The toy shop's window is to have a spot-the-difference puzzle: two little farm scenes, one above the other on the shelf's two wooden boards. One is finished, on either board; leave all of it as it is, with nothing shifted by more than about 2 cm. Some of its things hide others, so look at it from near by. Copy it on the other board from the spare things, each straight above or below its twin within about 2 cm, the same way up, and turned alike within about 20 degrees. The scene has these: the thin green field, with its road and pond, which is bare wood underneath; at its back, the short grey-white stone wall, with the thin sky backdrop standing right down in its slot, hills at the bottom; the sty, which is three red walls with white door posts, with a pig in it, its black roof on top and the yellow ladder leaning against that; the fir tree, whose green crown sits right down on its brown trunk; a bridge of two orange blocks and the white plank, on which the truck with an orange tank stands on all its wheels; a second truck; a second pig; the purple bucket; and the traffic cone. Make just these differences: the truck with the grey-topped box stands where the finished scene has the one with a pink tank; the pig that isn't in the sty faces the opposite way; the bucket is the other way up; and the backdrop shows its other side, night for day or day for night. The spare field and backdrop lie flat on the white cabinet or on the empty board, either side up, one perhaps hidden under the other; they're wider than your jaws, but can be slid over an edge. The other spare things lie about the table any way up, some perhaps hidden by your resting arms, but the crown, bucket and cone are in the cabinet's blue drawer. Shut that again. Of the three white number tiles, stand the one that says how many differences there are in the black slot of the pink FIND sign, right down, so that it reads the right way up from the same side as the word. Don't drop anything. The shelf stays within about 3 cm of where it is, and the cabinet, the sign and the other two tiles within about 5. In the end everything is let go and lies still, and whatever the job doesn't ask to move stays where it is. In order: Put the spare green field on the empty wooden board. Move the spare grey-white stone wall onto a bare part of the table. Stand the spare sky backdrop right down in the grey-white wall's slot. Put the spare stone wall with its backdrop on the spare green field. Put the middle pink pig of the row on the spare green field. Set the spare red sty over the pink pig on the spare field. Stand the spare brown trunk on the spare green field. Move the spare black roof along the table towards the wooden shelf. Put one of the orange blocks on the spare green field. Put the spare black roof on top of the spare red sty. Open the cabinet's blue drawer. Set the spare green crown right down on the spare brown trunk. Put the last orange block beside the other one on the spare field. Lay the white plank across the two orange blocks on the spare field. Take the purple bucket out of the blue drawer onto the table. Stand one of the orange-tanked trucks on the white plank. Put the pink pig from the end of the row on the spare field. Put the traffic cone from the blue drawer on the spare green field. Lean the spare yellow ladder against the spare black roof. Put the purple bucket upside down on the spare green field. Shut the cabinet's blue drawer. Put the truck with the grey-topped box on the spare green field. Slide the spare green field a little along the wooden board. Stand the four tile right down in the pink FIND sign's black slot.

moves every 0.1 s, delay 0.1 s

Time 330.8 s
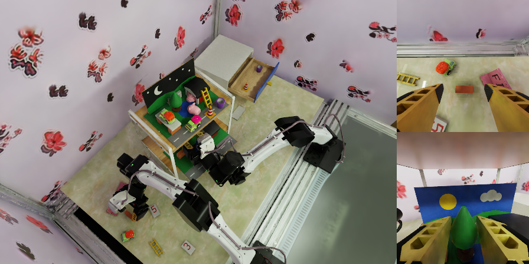C558 R488701370440491579580501560040 L429743309458571443420500560072

R501510501
R501508501
R501507501
R501507501
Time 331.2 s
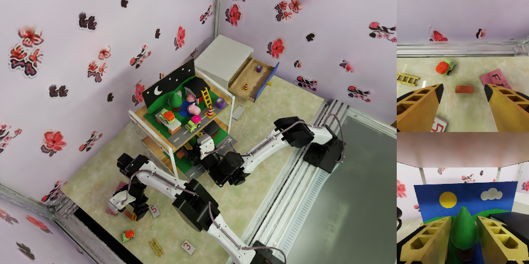C558 R488702370440491579580500560040 L429743309458571443420500560072

R501506501
R500503500
hold
R499502500
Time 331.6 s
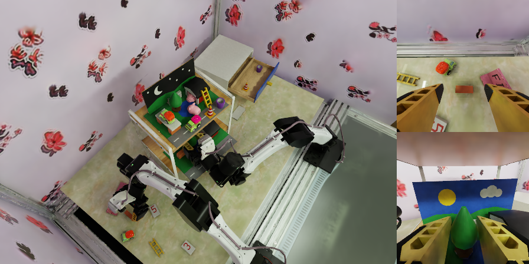C558 R488703370440490579579501561040 L429743309458571443420500560072

R499502500
hold
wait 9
R500501501501501499514
R500501501501501499514
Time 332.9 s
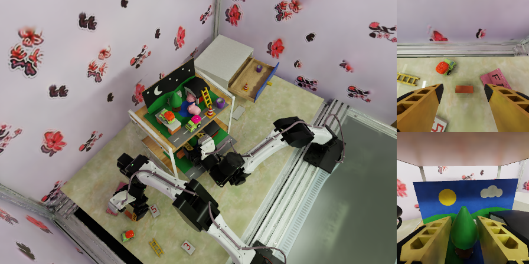C558 R488703370439490579579501561041 L429743309458571443420500560072

R500501501500500499511
R501496499
R501495499
R501495499
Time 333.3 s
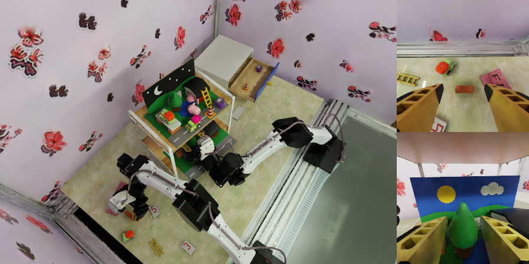C558 R488704370440490579579500561053 L429743309458571443420500560072

R501495499
R501495499
R508485492499500501500
R516476485499501502500
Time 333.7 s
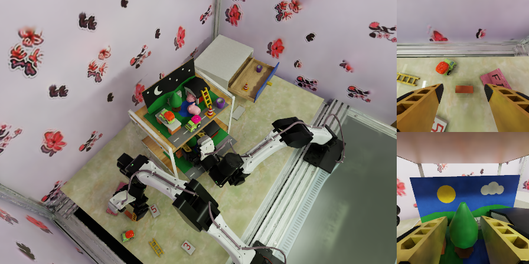C558 R488705370439490579579501561053 L429743309458571443420500560072

R523473479499501501500
R529471473
R530466472503498497500
R529462474508495492500
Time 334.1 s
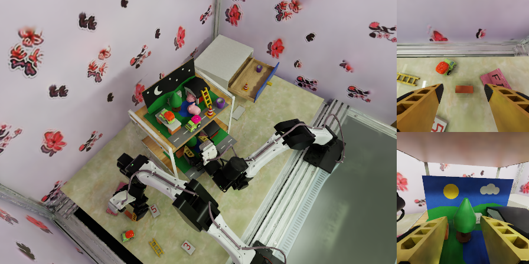C558 R491704364438491578579493561053 L429743309458571443420500560072

R534455490514493487500
R537449501516491485500
R540452514518490482500
R540458519518489481500
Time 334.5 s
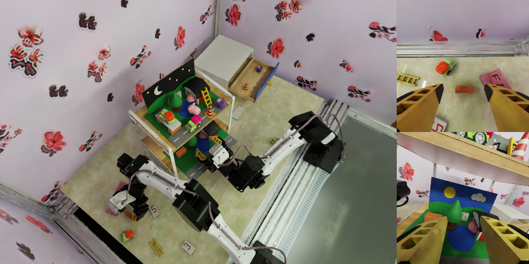C558 R502696362432492573571469563053 L429743309458571443420500560072

R540472520518488480500
R539486519518487478500
R538496522518488476505
R538500526517490475505
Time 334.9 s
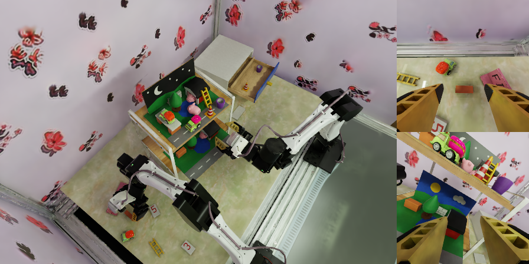C558 R517689370423496564554443562054 L429743309458571443420500560072

R537498530515493476500
R536497531514495477500
R532497531514497476500
R530500531515497474500
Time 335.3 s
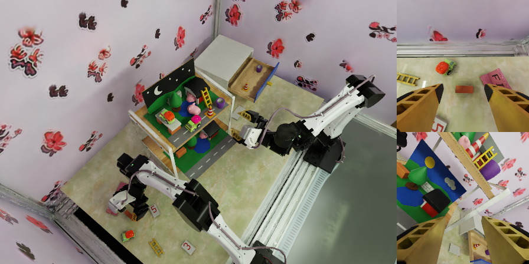C558 R530689380420507559533422554058 L429743309458571443420500560072

R524500529514496473505
R520500527513494472505
R514520526511492464505
R509535525510490458500
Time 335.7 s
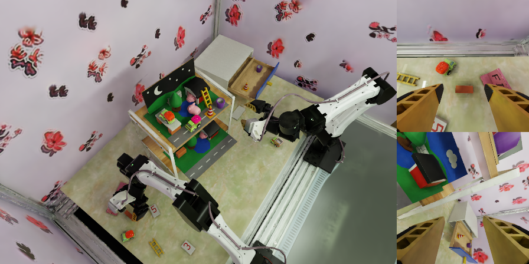C558 R538692391422523558505410542063 L429743309458571443420500560072

R510545527504491456500 L498504502501500501495
R513551527500491455500 L497509504501500502495
R514549524495492459500 L497519504502501503490
R514544522492493463500 L497529504501501502493
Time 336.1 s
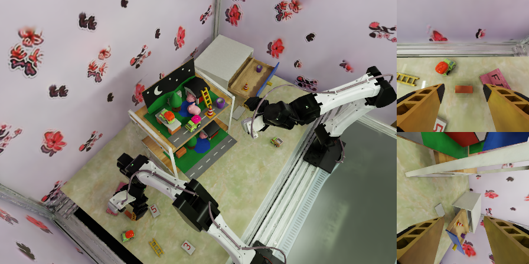C558 R543708402438554556461416538064 L428744309458571444420499560066

R513538519488493466505 L500533503
R510534518485493468505 L498530504500501501500
R505532519480492469500 L500528503
R501531521476490470500 L501526502
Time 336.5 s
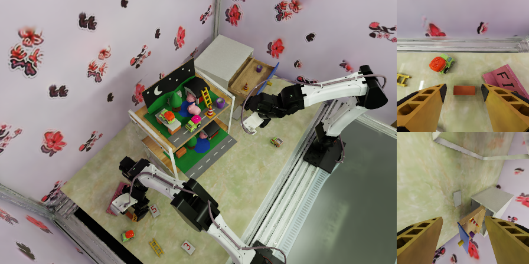C558 R549723411464581547432443546069 L429750309457571444420498559061

R493530524472491473500 L501520502
R489528525470491476500 L501515502
R486527525470492481500 L501513502
R488526525471494484500 L501513502
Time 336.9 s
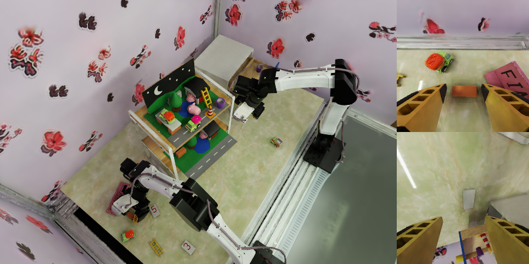C558 R548734423490597522420479556069 L429752309457571444420498559061

R486512523480496492500 L501512502
R482499522488498499500 L501512502
R489504509493498501500 L502511502
R495517500495498500500 L502507501
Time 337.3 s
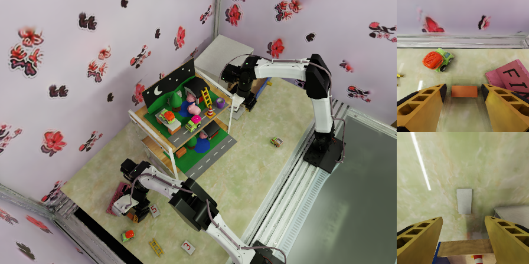C558 R544739433499600504419497559069 L429754309457571444420498560061

R500522496496498498500 L501503501
R499519497497498498500
R493511501
R491505502500498503500
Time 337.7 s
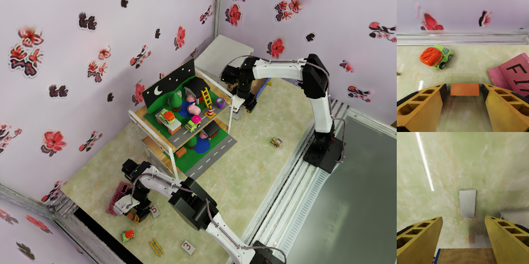C558 R545743432502600500419502559069 L429756310457571444420499560061

R491505502500499503500
R492505502
R494505502
R496504501
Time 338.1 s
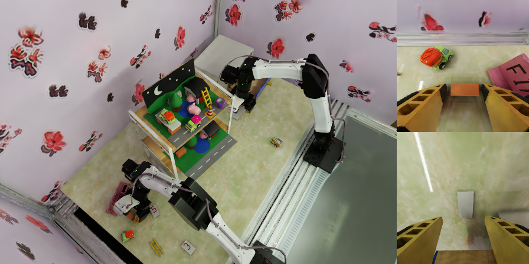C558 R544743432500600500419500559069 L429756310457571444420499560061

R498502501
hold
hold
hold
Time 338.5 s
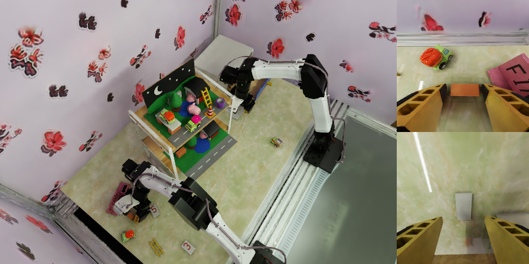C558 R543744433499600500419500558069 L429756310457571444420499560061

L500500500500500499470
L500500500500500499470
L500500500500500499484
L500499500500500499493
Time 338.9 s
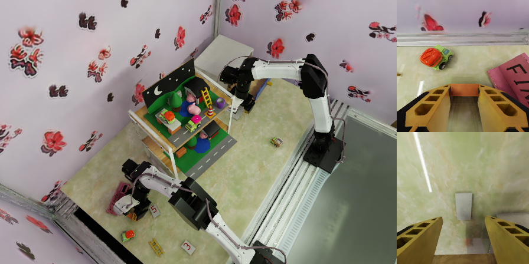C558 R543744433499600500419500558069 L429756309457570444420499560038

L500499500500500499493
L500499500500500499493
L503489493500499497490
L506479487499499495490
L502467495503507494490
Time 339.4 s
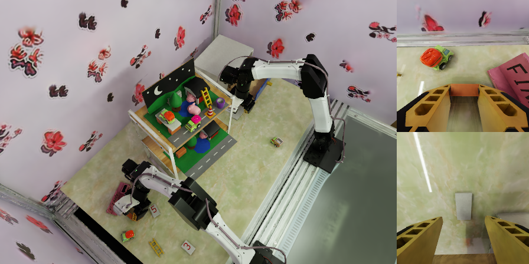C558 R543744433499600500419500558069 L430756309458570443420501561038

L495454506507515495490
L497435510511528493490
L502423510512539492490
L514418509510546494490
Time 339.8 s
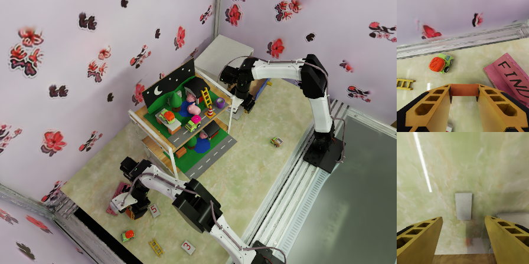C558 R543744433499600500419500558069 L431747310457576451432508573038

L519419510509549498490
L530423514509548503490
L537425518509546507490
L546431519510541510490
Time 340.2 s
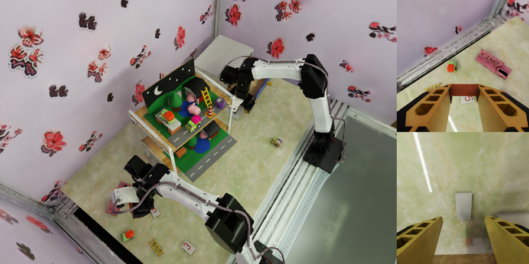C558 R543744433499600500419500558069 L440724309446581476469507595038

L552436519512538511490
L566459519509536505490
L575479517507534499490
L577494520504533495490
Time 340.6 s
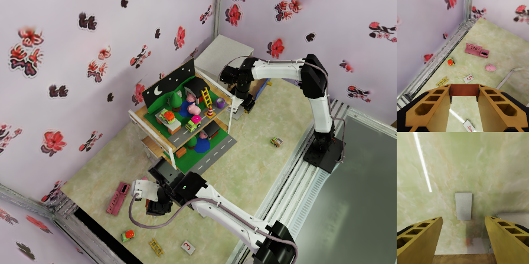C558 R543744433499600500419500558069 L459708311438579501504502600038

L578503521501531493490
L566496536505531500490
L555487548510530506490
L540487559513530509490
